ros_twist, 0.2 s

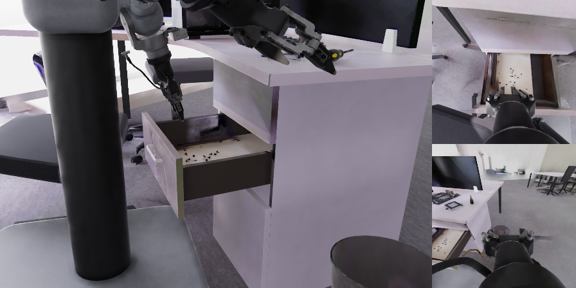R 300 -329 59, 80 20 -57, 26 -97 2, 88. L 229 261 -190, 30 2 -95, 16 -99 3, 21. Camera 48 -789 150, 25 90 -37, 97 -26 1

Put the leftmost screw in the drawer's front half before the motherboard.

right_twist: {linear: {x: 0.000, y: 0.000, z: 0.000}, angular: {x: 0.00, y: 0.00, z: 0.00}}
right_gripper: {position: 0.088}
left_twist: {linear: {x: 0.033, y: -0.010, z: -0.227}, angular: {x: -0.02, y: 0.47, z: 0.20}}
left_gripper: {position: 0.021}
